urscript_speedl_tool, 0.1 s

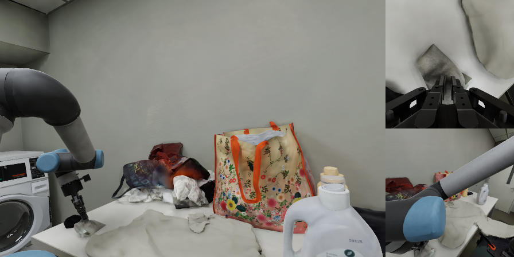R -480 374 881, 38 92 -9, 42 -25 -87, 9. Camera 440, 0 3 100, 100 5 0

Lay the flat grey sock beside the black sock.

speedl(in_tool([-0.003, 0.002, -0.004, 0.00, 0.00, 0.00]), a=5)
rq_move(240)
